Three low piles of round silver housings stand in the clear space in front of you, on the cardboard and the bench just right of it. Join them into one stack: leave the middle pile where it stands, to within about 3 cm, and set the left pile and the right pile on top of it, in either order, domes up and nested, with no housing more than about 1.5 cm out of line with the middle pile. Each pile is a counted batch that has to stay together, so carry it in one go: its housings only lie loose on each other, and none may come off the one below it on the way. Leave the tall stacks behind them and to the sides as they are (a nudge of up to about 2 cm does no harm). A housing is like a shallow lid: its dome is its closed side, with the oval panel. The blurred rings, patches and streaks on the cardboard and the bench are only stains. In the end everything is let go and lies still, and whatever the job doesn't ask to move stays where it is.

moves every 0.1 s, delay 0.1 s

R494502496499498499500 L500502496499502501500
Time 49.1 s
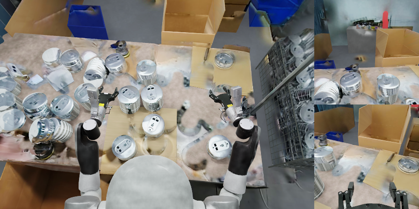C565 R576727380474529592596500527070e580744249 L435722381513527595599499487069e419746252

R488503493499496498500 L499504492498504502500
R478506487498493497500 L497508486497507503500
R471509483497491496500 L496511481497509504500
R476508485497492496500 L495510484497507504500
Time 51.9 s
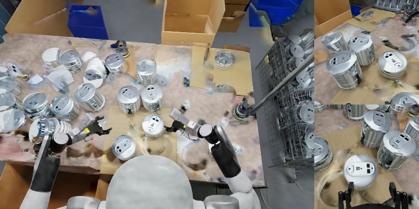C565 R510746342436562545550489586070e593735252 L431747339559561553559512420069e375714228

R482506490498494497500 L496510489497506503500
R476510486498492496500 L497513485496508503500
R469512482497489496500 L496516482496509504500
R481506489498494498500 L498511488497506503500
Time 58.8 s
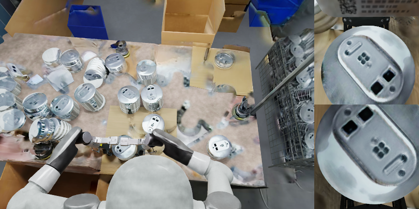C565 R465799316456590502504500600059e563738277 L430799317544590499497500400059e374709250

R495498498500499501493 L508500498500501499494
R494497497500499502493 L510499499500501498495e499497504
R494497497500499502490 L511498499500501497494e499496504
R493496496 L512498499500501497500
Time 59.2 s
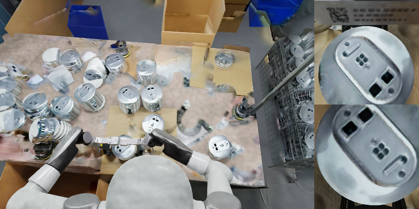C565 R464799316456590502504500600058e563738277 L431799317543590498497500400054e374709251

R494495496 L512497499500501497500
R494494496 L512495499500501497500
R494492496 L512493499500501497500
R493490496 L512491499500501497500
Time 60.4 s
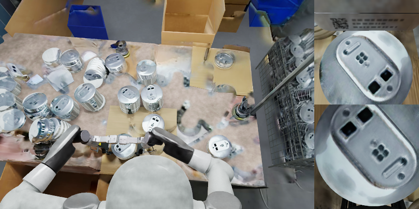C565 R465792316457590502504500600053e564736279 L431791316544590498497499400052e371703251

R492492497500498503500 L511496500501501497500
R491492496500498502500 L512497499
R491492496500498502500 L511497499
R491492496500498503500 L511496499
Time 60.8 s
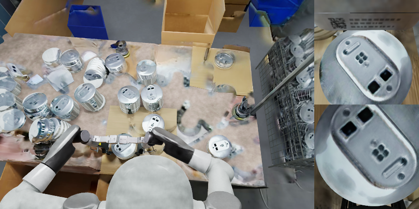C565 R465792316457590502504500600053e564736280 L431791316544590499497500400051e371703251

R491492496500498503500 L511496499
R491492496500498503500 L511496499
R491492496500498503500 L511496499
R491492496500498503500 L511496499
R491492496500498503500 L511496499
R491487496500498503500 L511491499
R491482496500498503500 L511486499
R494470499500497503500 L514475501
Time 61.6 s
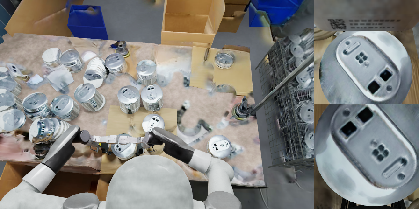C565 R465791315457590502504500600053e564735280 L431790316544590498497500400051e371702251

R497462502500497503500 L516466503
R505456511501496503500 L524460511501500497500
R513454517501495502500 L532459516501499497500
R518464522502495502500 L538468522501499497500
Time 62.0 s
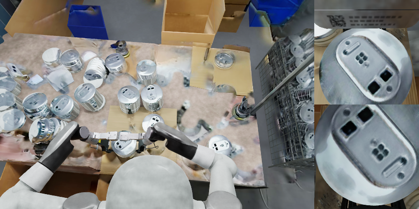C565 R469779318457590499502502600053e568730285 L434779318544590498499498400051e370700252

R519475523502495503500 L539478523e511507527
R517483518500495502500 L537485519501500497500e510504527
R517487518500496502500 L536488520
R519490519500496502500 L538491521501500497500
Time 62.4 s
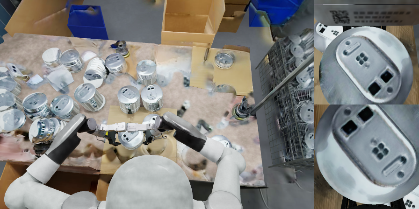C565 R479773328457590499498500600052e575722289 L445772326543590500503499400051e374703261

R518492518500496502500e516480507 L538493520
R518492518500497502500e515478508 L537493521501501498500
R520492519500497502500 L539494522e519501531
R518493517500497502500 L537494521501501497500e518498529
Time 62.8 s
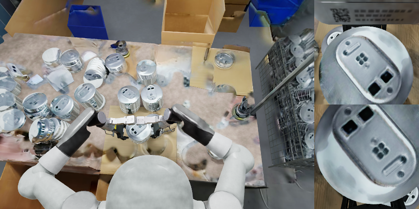C565 R490772337457590498496500600052e581715291 L456772335543590501505499400051e381707271

R517494517500497502500 L536494521
R518494518500498502500 L538494523
R514494514e508483505 L533494519
R511499512499498503500e506484505 L530499517e519497522
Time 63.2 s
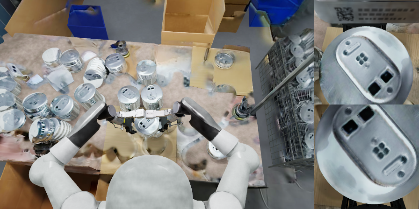C565 R500772345457590498495500600051e585712291 L466772343544590501505499400051e389707281

R510503512500497502500 L529504516e519497521
R503501506 L523501511
R497504500 L516503505
R494508499 L513508503
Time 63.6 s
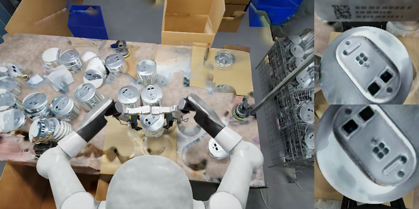C565 R507775351457590498495500600051e586708292 L472775348544590501505499400051e395707287

R492509496e498497503 L511509501
R490506495e498496503 L510507499
R493501497500498501500 L507503500501501499500e501497503
R495501497 L505503501501500500500e500495503
